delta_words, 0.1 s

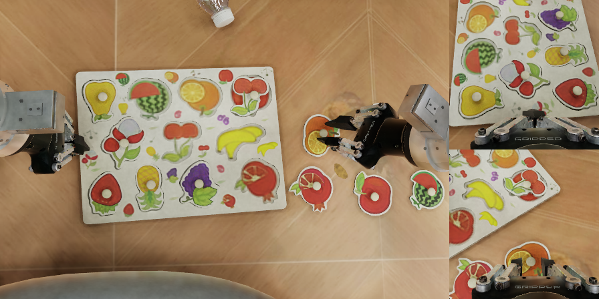R 308 828 162, -37 91 21, 49 0 87, 24. L -43 828 127, 42 91 1, 2 0 -100, 0. Camera 846, 18 97 15, 98 -18 0

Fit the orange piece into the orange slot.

R right 0 tipaway 0 close 16 L right 0
